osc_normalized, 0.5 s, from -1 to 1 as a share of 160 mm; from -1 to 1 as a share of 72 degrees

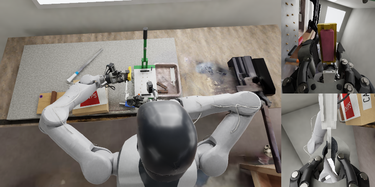R 318 116 216, 38 91 -17, -28 -7 -96, 6. L 495 114 168, 21 -98 2, 25 7 97, 34. Camera 57 57 1015, 34 -1 -94, -6 -100 -1

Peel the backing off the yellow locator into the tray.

[0.142, -0.433, -0.112, -0.250, 0.033, 0.016, 1.00, 0.004, 0.002, 0.003, 0.000, 0.000, 0.000, 0.64]
